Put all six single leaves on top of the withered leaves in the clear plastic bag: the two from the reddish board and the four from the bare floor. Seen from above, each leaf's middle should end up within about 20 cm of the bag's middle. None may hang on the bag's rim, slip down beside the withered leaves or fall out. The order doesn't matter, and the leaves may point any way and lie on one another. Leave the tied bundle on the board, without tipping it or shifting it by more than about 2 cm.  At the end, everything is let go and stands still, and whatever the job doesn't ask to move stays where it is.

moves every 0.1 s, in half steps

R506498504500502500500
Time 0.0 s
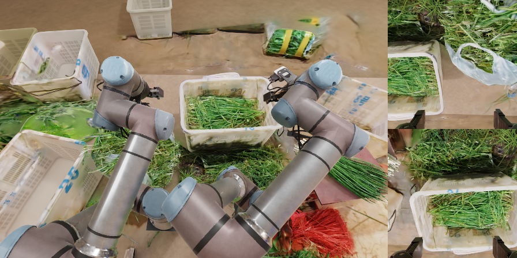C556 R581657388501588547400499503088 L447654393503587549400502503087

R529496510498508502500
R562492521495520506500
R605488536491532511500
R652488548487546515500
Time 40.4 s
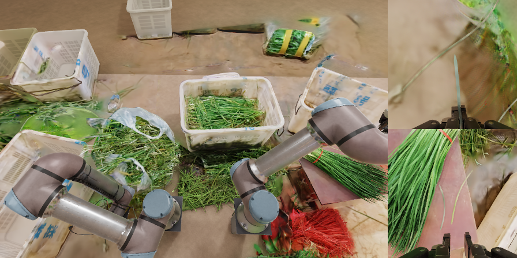C556 R734720386500600500504500600020 L367825298500600500545500589004

L438310603
L456300604
L476292598
L497288593
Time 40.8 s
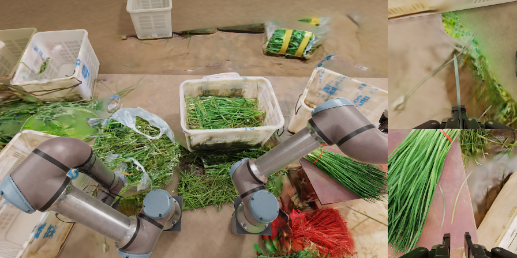C556 R734720386500600500504500600020 L360801310500600500545500589004

L517288583
L536292573
L553300560
L566310547
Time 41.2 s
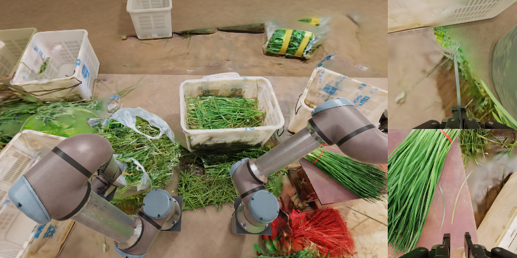C556 R734720386500600500504500600020 L363776320500600500545500589004

L577322534
L586336521
L589354509
L590372499
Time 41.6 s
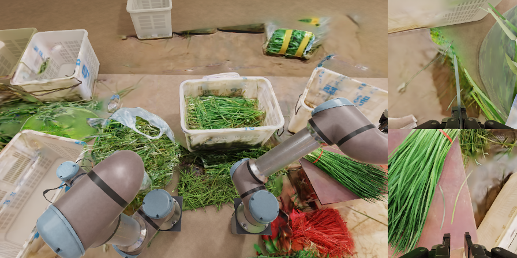C556 R734720386500600500504500600020 L373755323500600500545500589004

L588390491
L581406485
L573424482
L563438481
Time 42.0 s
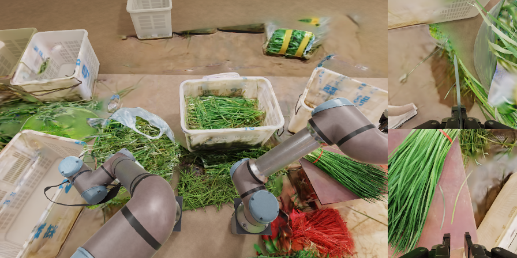C556 R734720386500600500504500600020 L383743322500600500545500589004

L551454482
L537468487
L523482490
L514490495
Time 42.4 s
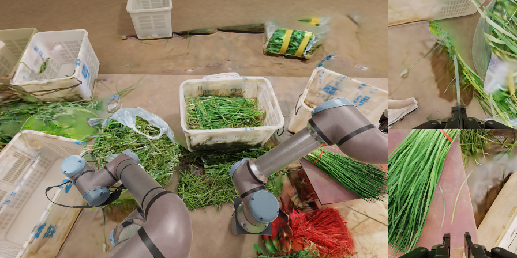C556 R734720386500600500504500600020 L388738320500600500545500589004

L508496497
L504498498
hold
hold
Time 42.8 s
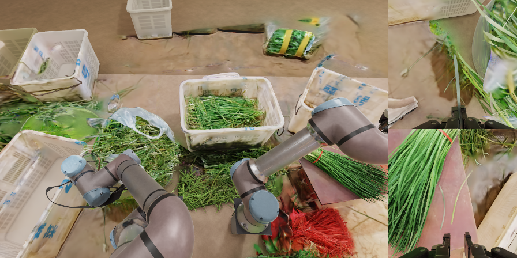C556 R734720386500600500504500600020 L388738320500600500545500589004

hold
hold
L495500510500498500495
L485498537502492504495
L470498579507486507495
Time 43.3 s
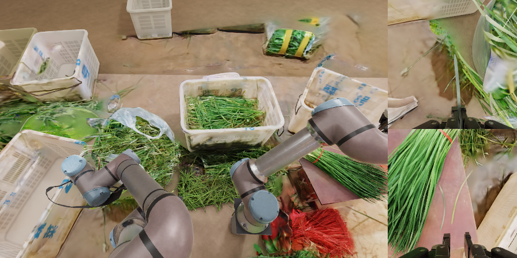C556 R734720386500600500504500600020 L388738321500600500544500590004

L454494630511478511495
L446496681517472513495
L448500727521466514495
L459504764527460514495
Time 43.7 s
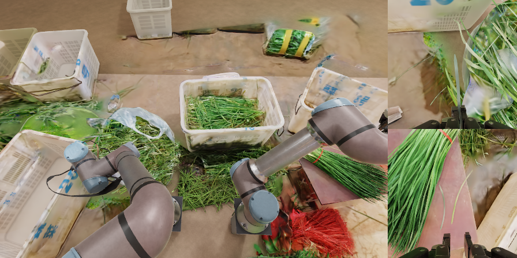C556 R734720386500600500504500600020 L382738340494600505534497594004

L473506713523468510495
L490510728525468508495
L509516732526468504495
L524522745530466502495
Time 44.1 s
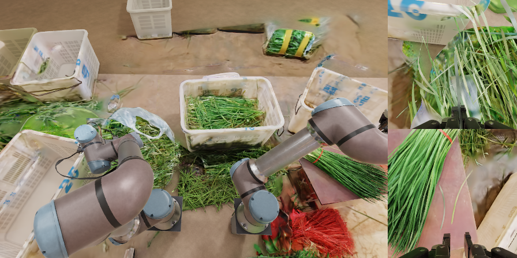C556 R734720386500600500504500600020 L380739368489598514521488597004

L537524740530466500495
L545524711528470498495
L541520661522478498495
L531514608514486499495
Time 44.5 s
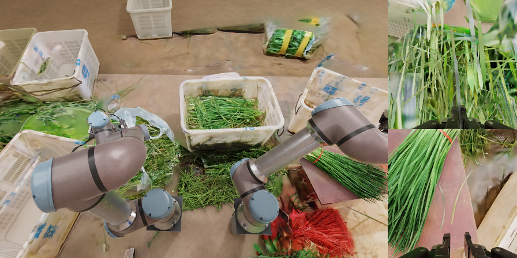C556 R734720386500600500504500600020 L384742393487596524508477597004

L519508563510492499495
L509504533506496500495
L503502518
L501500510
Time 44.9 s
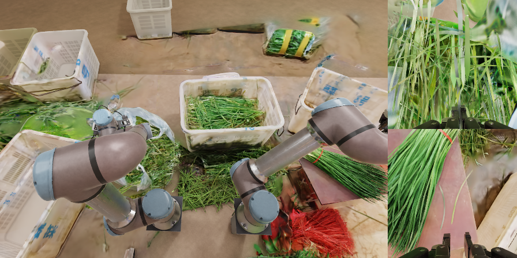C556 R734720386500600500504500600020 L386743399487596526506474596004

L500500506
L500500504
hold
hold
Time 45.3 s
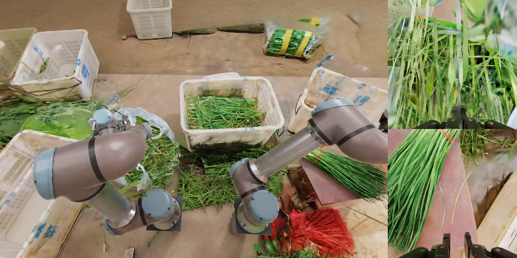C556 R734720386500600500504500600020 L386743400487595527506474596004

hold
hold
hold
L500502500498500500515
L500504500498500500515
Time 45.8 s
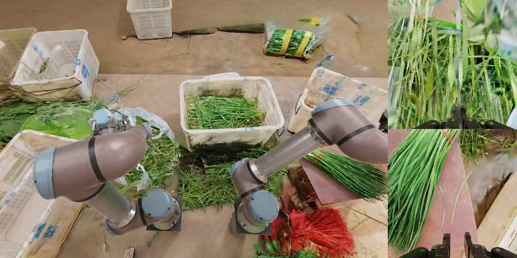C556 R734720386500600500504500600020 L386743400487595527506474596004

L500504500498500500515
L500504498500500500515
L500502498500500500512
hold
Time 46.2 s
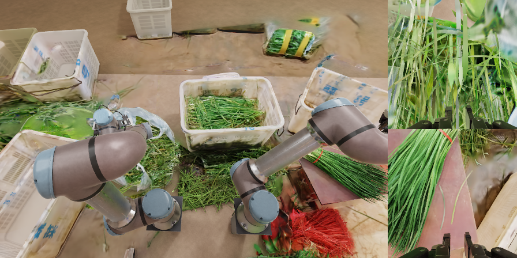C556 R734720386500600500504500600020 L386743400487596526506474596019

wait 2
L498500494500496500500
L488498481500488496500
L475496460497472492500
L460494433497456488500
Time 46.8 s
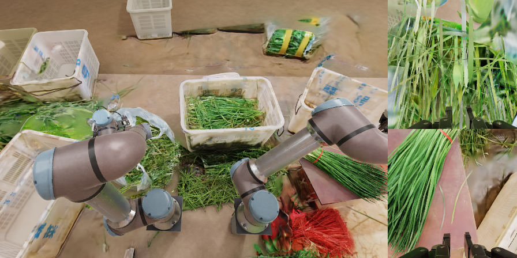C556 R734720386500600500504500600020 L385743398487596525501474597019

L448492406497436484500
L440490378496420480500
L436488353496404478500
L436486331494392476500
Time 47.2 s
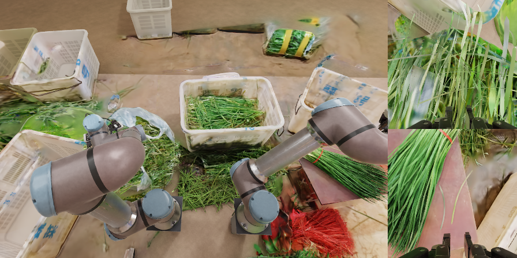C556 R734720386500600500504500600020 L378742384487597520469477592019

L441484314494382474500
L450484301494374474500
L461484294494370474500
L473486293494368476500
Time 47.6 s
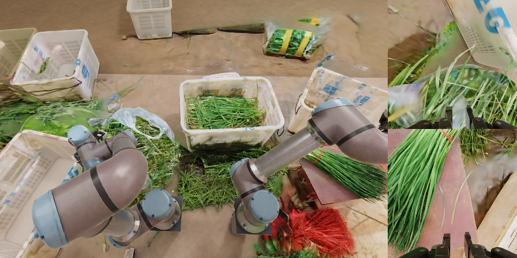C556 R734720386500600500504500600020 L371740361490599511426485565019

L488486298492370477500
L500488307492374479500
L510488323492382481500
L517490342493394485500
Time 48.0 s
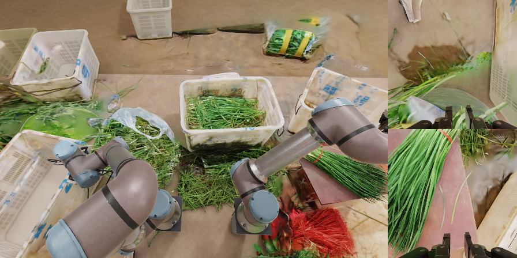C556 R734720386500600500504500600020 L370739337495600504402494519019

L521490364493408487500
L521492390495426488500
L518494420495446492500
L512496449498464494500
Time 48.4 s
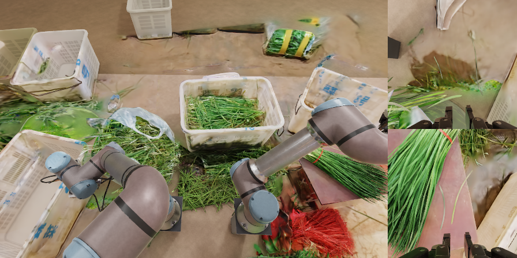C556 R734720386500600500504500600020 L373738323499600500401499486019

L508496471498480498500
L505498486500488498500
L504498494
hold
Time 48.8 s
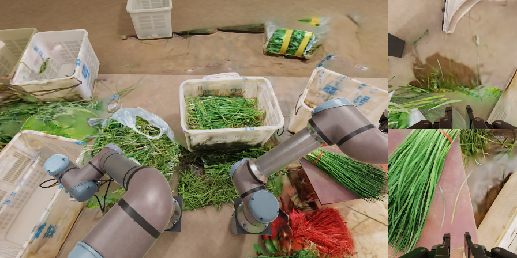C556 R734720386500600500504500600020 L373738321500600500402500480019

hold
hold
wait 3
L494502500
L484510503
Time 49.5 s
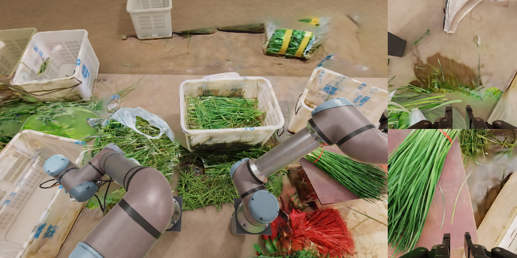C556 R734720386500600500504500600020 L373738321501600500402501479019

L468524507
L449544510
L429566510
L412588507
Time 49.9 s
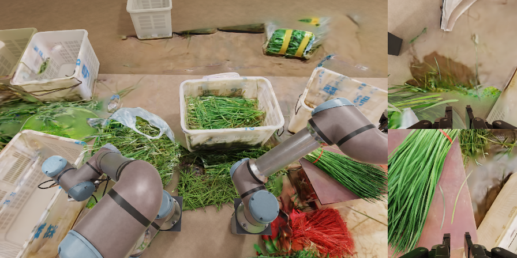C556 R734720386500600500504500600020 L368742321501600500402501479019

L398614502
L389638495
L386664485
L387688473
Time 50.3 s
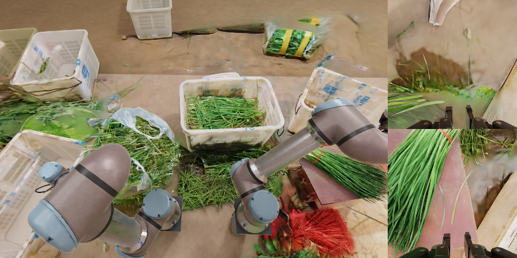C556 R734720386500600500504500600020 L355758321501600500402501479019

L396708458
L409726443
L426736430
L447742420
